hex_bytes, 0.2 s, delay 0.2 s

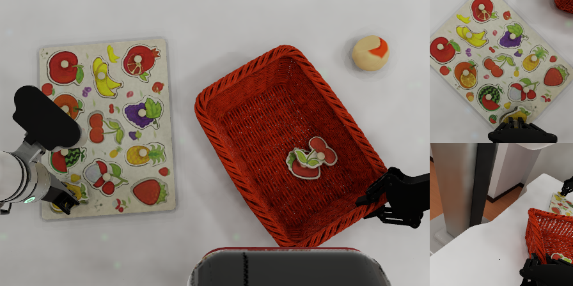R 214 771 34, -72 67 -19, -50 -31 81, 14. L -250 806 59, -1 100 -2, 73 -1 -68, 11. Camera 851, -2 99 17, 100 2 0

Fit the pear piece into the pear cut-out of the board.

800800800800800800D5C7E27EE8448067FE824FFF
